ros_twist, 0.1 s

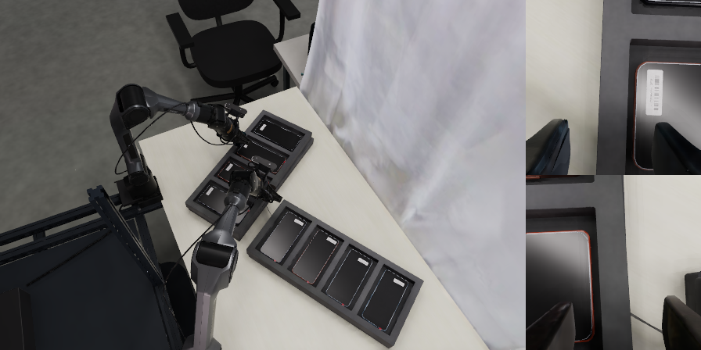R 357 97 96, 40 25 -88, 55 -84 1, 45. L 350 335 96, 32 22 -92, 55 -84 -1, 46. Camera 79 -502 1200, 23 50 -84, 91 -41 0

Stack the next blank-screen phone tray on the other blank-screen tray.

right_twist: {linear: {x: 0.010, y: 0.003, z: -0.015}, angular: {x: 0.00, y: 0.00, z: 0.00}}
right_gripper: {position: 0.046}
left_twist: {linear: {x: 0.000, y: 0.000, z: 0.000}, angular: {x: 0.00, y: 0.00, z: 0.00}}
left_gripper: {position: 0.046}
